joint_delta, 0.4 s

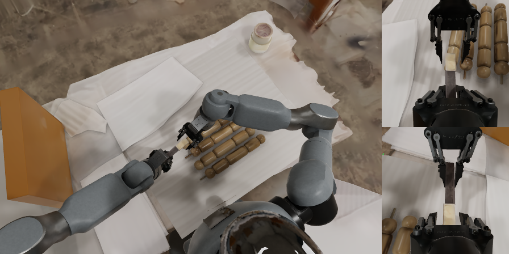R joints -30 44 -22 108 -6 -30 -70, 390 -75 148, 4 48 -87, 98 17 14, 47. L joints -32 -51 101 -118 -78 28 -7, 381 -7 159, 21 -47 -86, -97 -19 -14, 22. Camera 121 62 1306, 26 -17 -95, -55 -83 0

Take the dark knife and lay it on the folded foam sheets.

R502491508506506499494501 L496505504497502498504483
